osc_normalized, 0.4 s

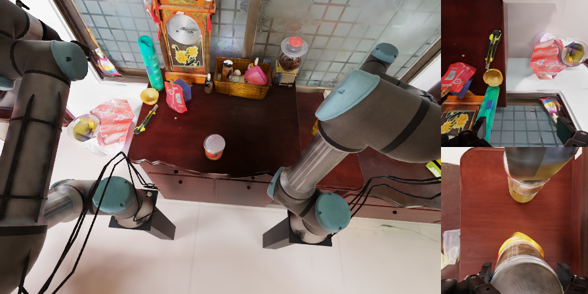R 481 -496 127, 0 0 -100, 0 100 0, 82. L 368 498 427, 49 0 -87, 0 100 0, 87. Camera -184 7 957, 46 2 -89, 8 -100 2

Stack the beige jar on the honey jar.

[0.000, 0.003, 0.076, 0.001, -0.008, 0.001, -1.00, 0.000, 0.000, 0.000, 0.000, 0.000, 0.000, -1.00]
